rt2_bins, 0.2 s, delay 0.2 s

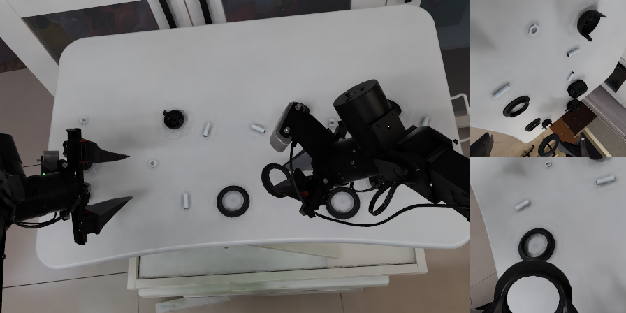R 300 52 94, 4 77 -64, 89 -32 -33, 42. L 297 301 103, 45 -60 -66, 79 -7 61, 65. Camera 0 11 849, 40 14 -90, 5 -99 -13

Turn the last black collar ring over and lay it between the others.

0 127 127 121 113 126 129 255 129 143 123 137 138 131 83
